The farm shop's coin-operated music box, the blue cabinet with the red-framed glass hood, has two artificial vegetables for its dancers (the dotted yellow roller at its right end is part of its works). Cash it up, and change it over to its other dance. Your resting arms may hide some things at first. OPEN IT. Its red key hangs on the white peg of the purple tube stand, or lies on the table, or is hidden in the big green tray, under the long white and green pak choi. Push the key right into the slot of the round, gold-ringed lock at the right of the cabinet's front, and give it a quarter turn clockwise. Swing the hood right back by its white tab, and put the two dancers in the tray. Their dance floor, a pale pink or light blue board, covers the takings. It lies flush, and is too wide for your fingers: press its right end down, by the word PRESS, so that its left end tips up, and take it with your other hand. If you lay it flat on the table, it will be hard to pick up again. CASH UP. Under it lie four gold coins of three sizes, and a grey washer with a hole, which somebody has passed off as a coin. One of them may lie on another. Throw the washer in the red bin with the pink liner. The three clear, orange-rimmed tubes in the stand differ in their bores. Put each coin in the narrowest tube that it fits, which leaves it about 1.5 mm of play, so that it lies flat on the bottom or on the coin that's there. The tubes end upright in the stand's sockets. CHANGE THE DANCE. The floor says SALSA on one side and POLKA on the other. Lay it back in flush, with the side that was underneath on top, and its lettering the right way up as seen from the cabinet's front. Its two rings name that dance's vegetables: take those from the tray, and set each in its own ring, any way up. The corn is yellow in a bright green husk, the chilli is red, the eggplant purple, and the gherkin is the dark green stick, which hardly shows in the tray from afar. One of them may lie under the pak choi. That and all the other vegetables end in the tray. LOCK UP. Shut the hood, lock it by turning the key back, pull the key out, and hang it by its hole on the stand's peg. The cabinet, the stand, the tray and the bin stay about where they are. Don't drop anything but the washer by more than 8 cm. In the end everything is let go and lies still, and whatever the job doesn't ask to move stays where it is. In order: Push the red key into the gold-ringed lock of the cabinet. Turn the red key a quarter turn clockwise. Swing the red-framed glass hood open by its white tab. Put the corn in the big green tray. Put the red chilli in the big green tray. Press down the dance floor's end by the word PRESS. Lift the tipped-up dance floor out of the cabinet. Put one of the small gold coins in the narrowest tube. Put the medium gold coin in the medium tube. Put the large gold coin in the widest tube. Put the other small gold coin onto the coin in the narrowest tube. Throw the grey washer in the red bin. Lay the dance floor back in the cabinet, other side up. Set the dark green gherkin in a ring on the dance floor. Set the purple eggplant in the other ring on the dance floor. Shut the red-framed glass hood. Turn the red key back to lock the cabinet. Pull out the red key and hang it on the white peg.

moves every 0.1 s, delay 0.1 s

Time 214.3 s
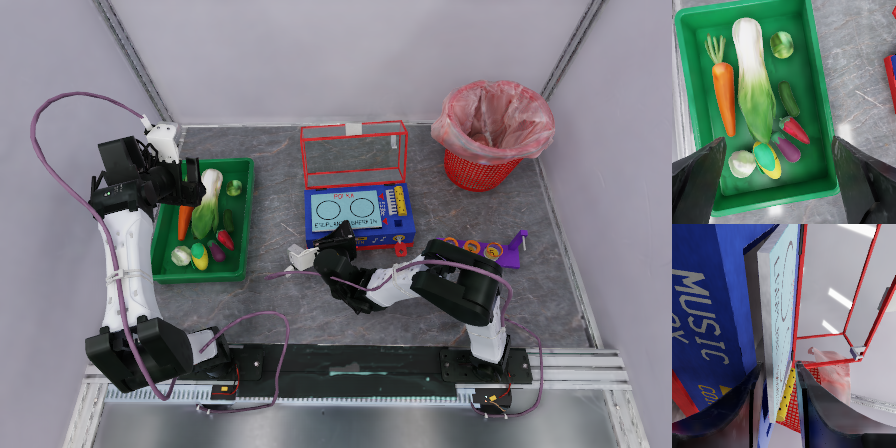C560 R499713373481529594493404528024 L411671377510564576599500487080

R498492505484500504505
R498493504484500504500
R498493503484500504500
R499493502484500503500
